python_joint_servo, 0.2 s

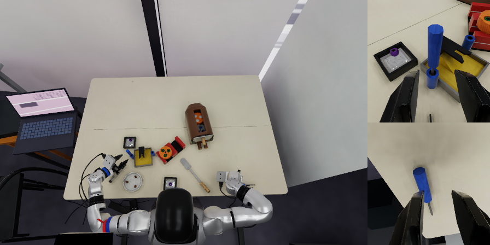R joints -45 -96 64 -39 2 60 56, 183 -297 48, 6 -28 -96, 98 -16 11, 29. L joints 1 67 12 14 -47 9 -57, 287 287 102, 71 -56 -43, -61 -79 1, 37. Camera 29 -30 1069, 43 1 -90, 0 -100 0
right.servo_j([-0.791, -1.669, 1.119, -0.679, 0.035, 1.054, 0.976])
right.gripper.move(0.029)
left.servo_j([0.022, 1.167, 0.214, 0.238, -0.815, 0.164, -0.999])
left.gripper.move(0.037)

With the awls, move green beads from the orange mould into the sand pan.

right.servo_j([-0.785, -1.683, 1.244, -0.704, -0.201, 1.040, 1.066])
left.gripper.move(0.036)
